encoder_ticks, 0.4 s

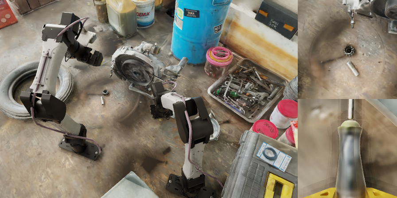R joints 40 106 63 -32 4 10, 294 -26 24, 24 13 -96, 50 -87 0, 20. L joints 13 78 99 -84 6 12, 278 312 312, 48 0 -88, 0 -100 0, 94. Camera -291 -192 983, 55 21 -80, 36 -93 0
2507,3254,2769,1685,2089,2165,20,2195,2930,3172,1097,2121,2185,94

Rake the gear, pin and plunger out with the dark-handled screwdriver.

2537,3258,2771,1682,2092,2088,0,2195,2930,3172,1097,2121,2185,94
